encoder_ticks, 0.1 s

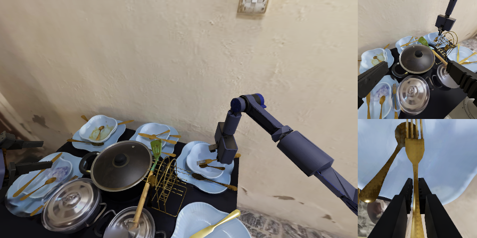R joints 18 89 52 -39 37 94 -66, 782 -178 59, 0 5 -100, 100 -2 0, 8. L joints 3 61 -76 -124 -59 91 -5, 596 336 321, 58 -58 -57, -70 -71 0, 82. Base. Camera 359 1 626, 78 0 -63, 0 -100 0
2258,3063,2636,1603,2464,3112,1295,8,2082,2747,1184,634,1380,3085,1994,82,0,0,2048

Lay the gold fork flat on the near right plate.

2259,3062,2636,1602,2464,3114,1296,0,2082,2747,1184,634,1380,3085,1994,82,0,0,2048
